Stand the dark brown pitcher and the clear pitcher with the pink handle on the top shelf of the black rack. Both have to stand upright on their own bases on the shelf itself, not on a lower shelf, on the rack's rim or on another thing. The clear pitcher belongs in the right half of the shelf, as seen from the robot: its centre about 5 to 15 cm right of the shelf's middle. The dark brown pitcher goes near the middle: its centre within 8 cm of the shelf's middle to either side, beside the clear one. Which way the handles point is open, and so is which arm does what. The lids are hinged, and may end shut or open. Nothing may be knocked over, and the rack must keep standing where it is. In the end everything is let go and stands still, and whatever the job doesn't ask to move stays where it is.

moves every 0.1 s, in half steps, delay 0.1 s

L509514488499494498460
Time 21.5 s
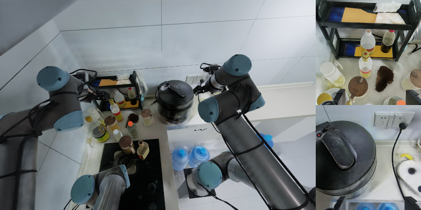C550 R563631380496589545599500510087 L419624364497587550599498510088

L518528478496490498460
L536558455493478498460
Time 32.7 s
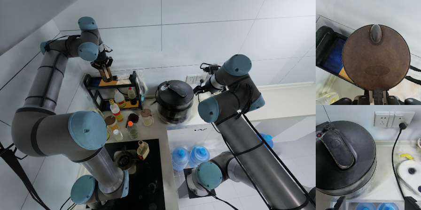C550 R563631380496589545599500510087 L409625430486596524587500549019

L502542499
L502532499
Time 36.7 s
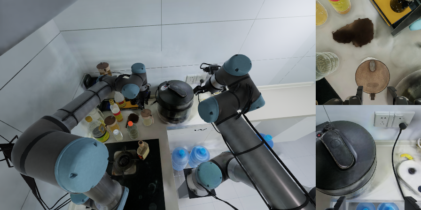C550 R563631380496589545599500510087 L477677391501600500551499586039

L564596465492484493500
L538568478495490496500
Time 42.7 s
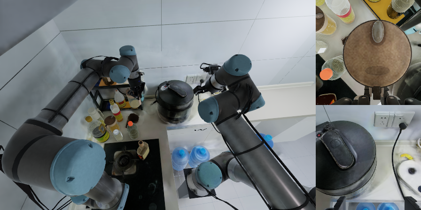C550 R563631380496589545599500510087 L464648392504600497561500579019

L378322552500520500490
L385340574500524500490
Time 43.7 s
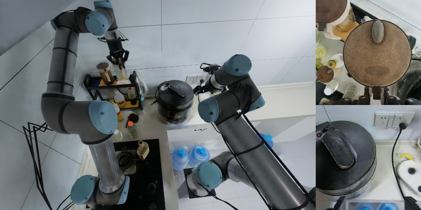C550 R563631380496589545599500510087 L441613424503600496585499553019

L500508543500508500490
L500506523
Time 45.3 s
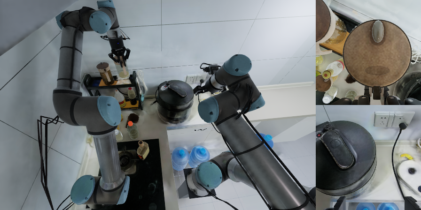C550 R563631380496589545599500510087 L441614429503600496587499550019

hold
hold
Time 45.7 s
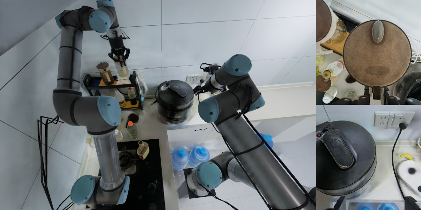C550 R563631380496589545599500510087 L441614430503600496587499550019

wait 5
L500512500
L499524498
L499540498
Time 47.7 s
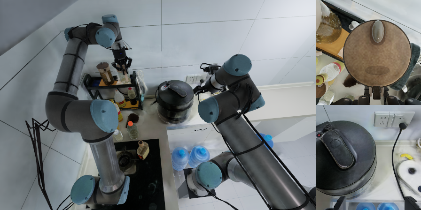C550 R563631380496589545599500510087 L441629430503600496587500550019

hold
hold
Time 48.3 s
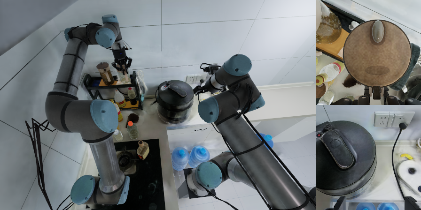C550 R563631380496589545599500510087 L441629430503600496587499550020

L500502500500500500527
L500502500500500500511
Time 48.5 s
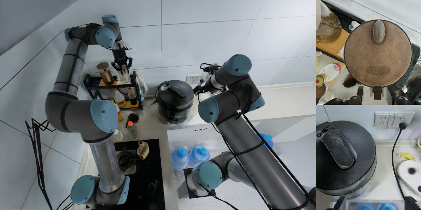C550 R563631380496589545599500510087 L441629430503600496587499550049

hold
hold
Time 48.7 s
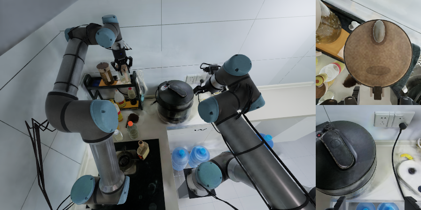C550 R563631380496589545599500510087 L441629430503600496587499550049

L507490487
L515482473
L526460455
L534440440
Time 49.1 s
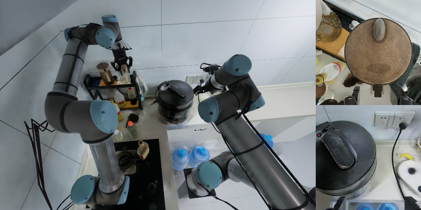C550 R563631380496589545599500510087 L442628428503600496587499550049

L535426437
L534418440
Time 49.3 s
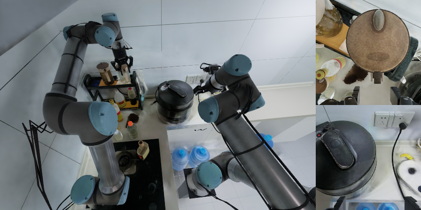C550 R563631380496589545599500510087 L444625425503600496587499550049

L529422449
L525432460
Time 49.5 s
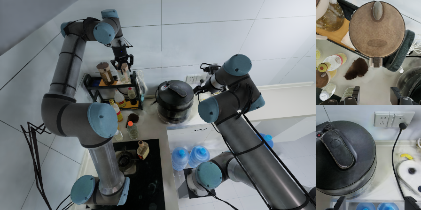C550 R563631380496589545599500510087 L446621421503600496587500550049

L516452472
L511470484
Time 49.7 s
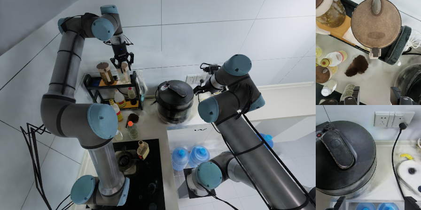C550 R563631380496589545599500510087 L448616418503600496587500550049

L505482491
L504490495
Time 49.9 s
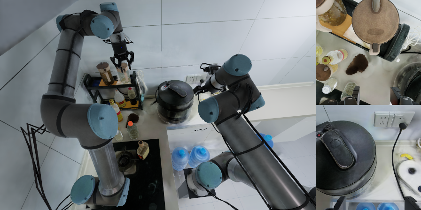C550 R563631380496589545599500510087 L448614418503600496587499550049

L502496499
L502498499
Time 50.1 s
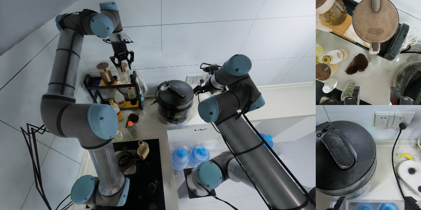C550 R563631380496589545599500510087 L448614417503600496587499550049

hold
hold
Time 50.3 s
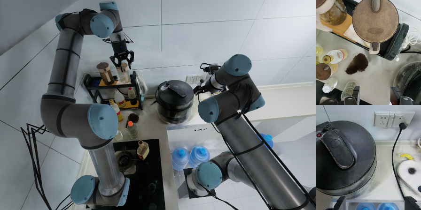C550 R563631380496589545599500510087 L448614417503600496587499550049

hold
hold
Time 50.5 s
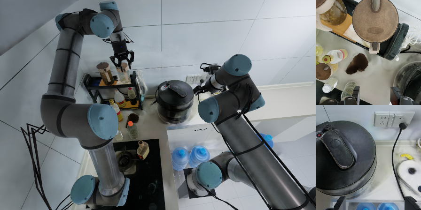C550 R563631380496589545599500510087 L448614417503600496587499550049

hold
hold
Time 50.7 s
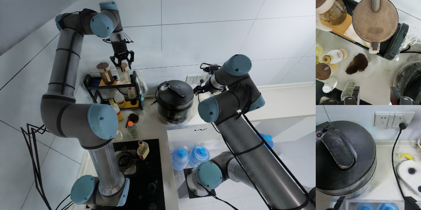C550 R563631380496589545599500510087 L448613417503600496587499550049

hold
hold
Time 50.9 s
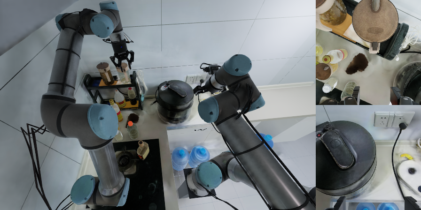C550 R563631380496589545599500510087 L448613417503600496587499550049

hold
hold
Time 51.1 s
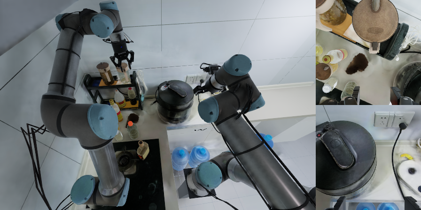C550 R563631380496589545599500510087 L448613417503600496587499550049

hold
hold
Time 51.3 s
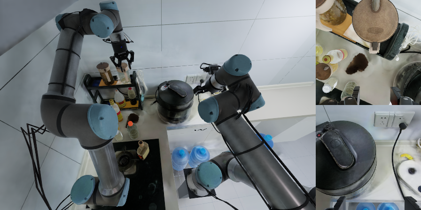C550 R563631380496589545599500510087 L448613417503600496587499550049

done
